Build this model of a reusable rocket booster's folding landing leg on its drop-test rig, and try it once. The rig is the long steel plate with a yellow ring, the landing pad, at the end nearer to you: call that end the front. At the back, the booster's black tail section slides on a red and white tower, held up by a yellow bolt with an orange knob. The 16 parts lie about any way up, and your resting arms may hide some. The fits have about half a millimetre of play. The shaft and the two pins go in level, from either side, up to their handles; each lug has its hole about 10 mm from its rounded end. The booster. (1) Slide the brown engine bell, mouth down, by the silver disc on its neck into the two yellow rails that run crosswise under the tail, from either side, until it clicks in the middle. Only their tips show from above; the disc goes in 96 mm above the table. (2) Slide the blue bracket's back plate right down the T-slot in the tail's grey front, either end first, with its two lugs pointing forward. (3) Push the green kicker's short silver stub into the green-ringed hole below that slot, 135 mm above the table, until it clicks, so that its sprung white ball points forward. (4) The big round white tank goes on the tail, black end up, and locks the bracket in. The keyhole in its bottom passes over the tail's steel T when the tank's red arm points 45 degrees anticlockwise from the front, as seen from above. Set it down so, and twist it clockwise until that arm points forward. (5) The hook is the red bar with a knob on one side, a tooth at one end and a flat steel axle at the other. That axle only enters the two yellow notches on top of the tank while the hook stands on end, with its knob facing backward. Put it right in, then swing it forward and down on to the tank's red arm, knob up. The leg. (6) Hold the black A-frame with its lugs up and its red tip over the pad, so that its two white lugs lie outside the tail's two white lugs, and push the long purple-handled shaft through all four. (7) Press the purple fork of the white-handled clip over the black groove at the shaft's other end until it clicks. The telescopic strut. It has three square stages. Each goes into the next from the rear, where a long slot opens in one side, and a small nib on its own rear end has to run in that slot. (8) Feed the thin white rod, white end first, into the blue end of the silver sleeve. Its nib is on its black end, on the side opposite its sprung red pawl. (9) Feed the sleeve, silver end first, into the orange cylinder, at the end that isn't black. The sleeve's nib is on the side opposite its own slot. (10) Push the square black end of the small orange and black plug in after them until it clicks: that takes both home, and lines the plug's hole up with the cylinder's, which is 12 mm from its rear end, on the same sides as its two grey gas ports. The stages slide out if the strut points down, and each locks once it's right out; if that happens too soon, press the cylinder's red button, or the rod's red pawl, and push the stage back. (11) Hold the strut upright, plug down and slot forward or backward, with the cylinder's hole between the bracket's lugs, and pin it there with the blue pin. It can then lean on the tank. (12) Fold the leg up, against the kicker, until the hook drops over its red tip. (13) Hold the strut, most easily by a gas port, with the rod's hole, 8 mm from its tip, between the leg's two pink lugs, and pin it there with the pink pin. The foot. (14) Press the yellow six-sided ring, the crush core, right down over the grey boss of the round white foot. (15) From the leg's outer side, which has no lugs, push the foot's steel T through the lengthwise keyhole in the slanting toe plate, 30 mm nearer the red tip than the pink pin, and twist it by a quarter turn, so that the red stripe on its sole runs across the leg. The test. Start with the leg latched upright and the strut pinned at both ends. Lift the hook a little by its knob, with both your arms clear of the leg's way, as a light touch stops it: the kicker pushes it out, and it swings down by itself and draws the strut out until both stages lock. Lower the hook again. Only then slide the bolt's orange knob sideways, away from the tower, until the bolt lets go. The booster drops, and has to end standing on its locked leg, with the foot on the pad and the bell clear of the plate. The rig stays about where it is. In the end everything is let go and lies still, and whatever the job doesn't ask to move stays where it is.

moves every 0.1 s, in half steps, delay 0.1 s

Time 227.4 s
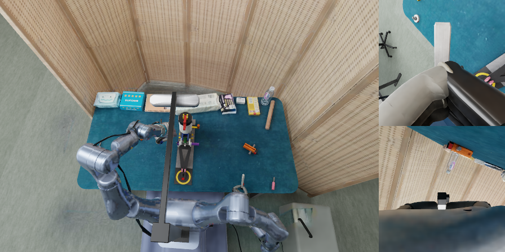C562 R574802313545495589418537544011e590749263 L463749358453582467565557550018e436646301

R486478502516488485493 L549446526493510507490
R490486502510492490493 L534464518497506505490
R490486502508492490493 L535464512495504505490
R486482502514490487493 L544458507492508510490
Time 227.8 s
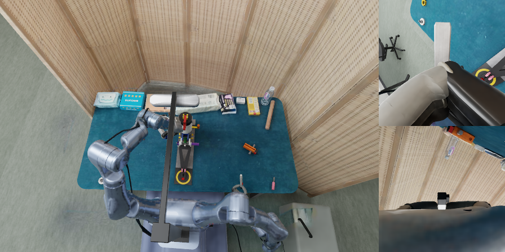C562 R571799313538483591419541542011e590749263 L470741361447578466563563545018e443649303

R486478502516488485493 L557446512492510510490
R490486502508492490493e508492497 L538464508495506505490
R490482504510492490493e508490499 L534476486494506503490
R486474502519488482493 L540480462491508508490
